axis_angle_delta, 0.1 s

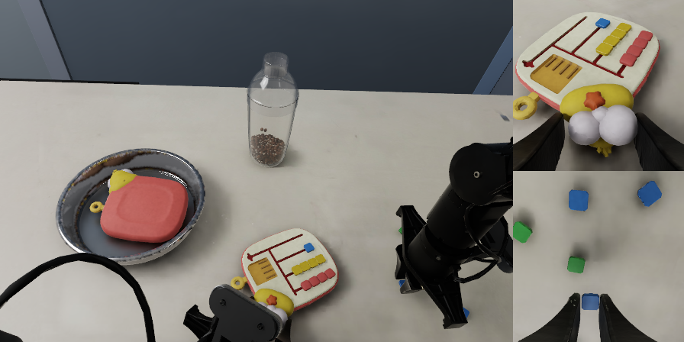R 232 -230 37, 4 2 -100, -99 -12 -4, 12. L 178 -24 23, 74 -42 -52, -49 -87 1, 54. Camera 0 7 509, 68 -2 -73, 3 -100 4

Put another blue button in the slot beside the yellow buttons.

right position: 1.9 3.5 0.8; rotation: 0.37 -0.16 0.91 2.8; gripper: 0.0
left position: 0.0 0.0 0.0; rotation: -0.95 0.15 0.29 0.1; gripper: 1.3
